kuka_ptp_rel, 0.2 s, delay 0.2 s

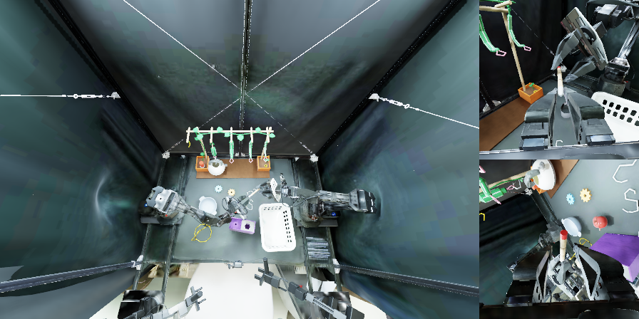R joints -11 -31 42 -15 24 128, 76 -108 272, 24 79 -57, -49 -41 -77, 34. L joints -17 13 21 109 63 -128, 35 -52 269, 64 -76 0, -76 -64 1, 8. Camera -217 19 1254, 44 -1 -90, 2 -100 2

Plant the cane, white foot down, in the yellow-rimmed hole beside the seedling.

R: PTP_REL {A1 0.08, A2 -0.01, A3 -0.22, A4 -0.07, A5 0.25, A6 0.09}
R: GRIP(34.3)
L: GRIP(0.0)
